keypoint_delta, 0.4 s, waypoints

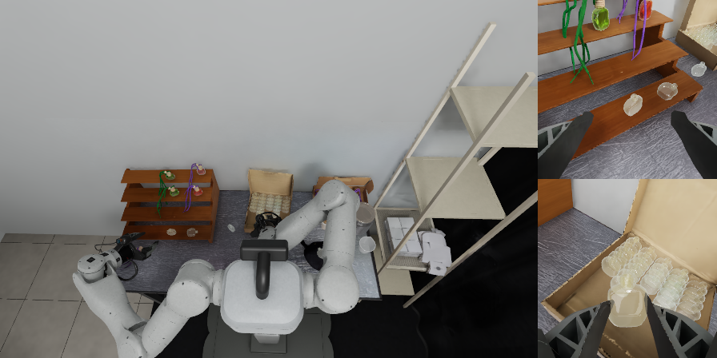R -49 1189 556, -17 65 74, 87 -25 42, 35. L -527 1134 440, 42 58 70, 87 -2 -50, 82. Camera 1308, -1 84 54, 100 2 0

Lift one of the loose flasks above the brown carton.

R515491460475480499451490499
